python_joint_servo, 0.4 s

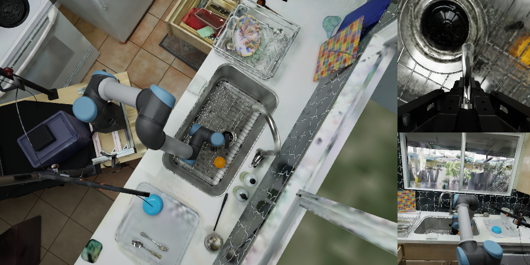R joints -219 -31 92 -151 -90 -21, 598 -308 55, 1 -1 -100, -31 -95 0, 8. Camera 474 -352 1576, 3 9 -100, 96 -26 0
arm.servo_j([-3.818, -0.543, 1.600, -2.636, -1.570, -0.364])
arm.gripper.move(0.008)

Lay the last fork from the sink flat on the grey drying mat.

arm.servo_j([-3.818, -0.541, 1.600, -2.630, -1.572, -0.363])
arm.gripper.move(0.027)
